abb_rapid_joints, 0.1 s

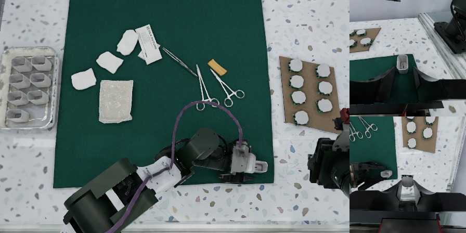R joints -1 54 46 -48 1 0, 224 -309 145, 56 -2 -83, -4 -100 0, 34. L joints -53 133 65 47 45 14, 223 -182 24, -17 -96 -22, -99 17 2, 53. Camera 160 8 843, 24 2 -97, 0 -100 -2
T_ROB_R: MoveAbsJ [-1.2,54.1,45.5,-47.9,0.5,0.2], vmax, fine, tool0;
T_ROB_R: g_MoveTo 33.5;
T_ROB_L: MoveAbsJ [-53.0,133.4,65.1,47.4,45.2,14.0], vmax, fine, tool0;
T_ROB_L: g_MoveTo 53.3;

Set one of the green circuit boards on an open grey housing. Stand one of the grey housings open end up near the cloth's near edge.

T_ROB_R: MoveAbsJ [16.4,51.9,42.4,-53.4,13.6,22.5], vmax, fine, tool0;
T_ROB_R: g_MoveTo 22.6;
T_ROB_L: MoveAbsJ [-51.7,137.5,63.4,64.3,48.1,7.0], vmax, fine, tool0;
T_ROB_L: g_MoveTo 53.8;
